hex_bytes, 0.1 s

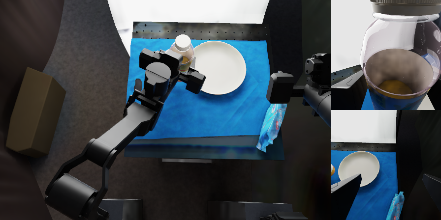R 310 562 268, 0 65 76, 100 -1 0, 86. L 49 684 388, 44 27 86, 89 0 -46, 60. Camera 844, 0 95 31, 100 0 0

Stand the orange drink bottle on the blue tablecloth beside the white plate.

8008008008008008000007D97C37DC8258067F66CB
